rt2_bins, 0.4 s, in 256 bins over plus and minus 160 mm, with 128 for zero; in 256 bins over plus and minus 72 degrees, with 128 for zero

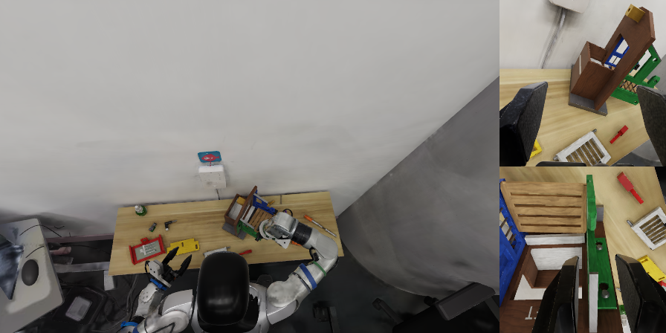R 238 -100 200, 12 24 -96, -87 49 1, 24. L 161 181 196, 83 -54 -13, -46 -80 38, 63. Camera 30 -40 1205, 43 -2 -90, -1 -100 2

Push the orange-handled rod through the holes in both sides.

0 132 136 102 126 128 128 179 128 128 128 128 128 128 52
